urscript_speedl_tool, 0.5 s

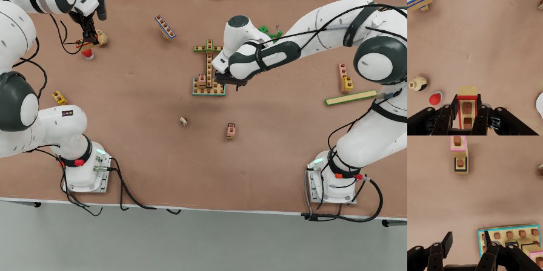R 112 1029 618, 0 99 -13, -99 1 11, 56. L -432 838 728, 0 100 0, 20 0 -98, 32. Camera 1138, -1 93 36, 100 1 0

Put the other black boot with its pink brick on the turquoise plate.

speedl(in_tool([0.245, -0.015, 0.004, 0.00, 0.22, 0.09]), a=5) # right
rq_move(95) # right
speedl(in_tool([0.000, 0.000, 0.000, 0.00, 0.00, 0.00]), a=5) # left
rq_move(254) # left
